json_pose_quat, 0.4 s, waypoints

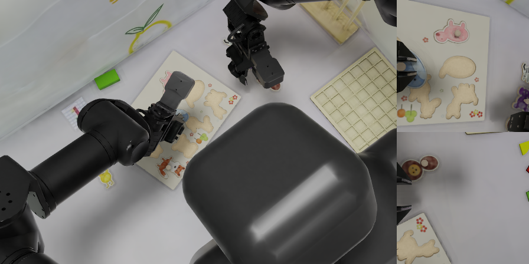R 303 -226 67, -32 6 -95, 17 99 0, 27. L 329 -16 67, 14 -35 -92, -93 -37 0, 11. Camera 115 66 1236, 13 -9 -99, -59 -81 0
{"right": {"position": [0.303, -0.226, 0.067], "rotation": [0.162, -0.085, -0.983, -0.016], "gripper": 0.027}, "left": {"position": [0.329, -0.016, 0.067], "rotation": [0.109, 0.812, -0.551, 0.161], "gripper": 0.011}}

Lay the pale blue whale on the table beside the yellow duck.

{"right": {"position": [0.322, -0.198, 0.067], "rotation": [0.145, -0.278, -0.949, -0.044], "gripper": 0.028}, "left": {"position": [0.315, 0.028, 0.068], "rotation": [0.140, 0.673, -0.715, 0.132], "gripper": 0.000}}
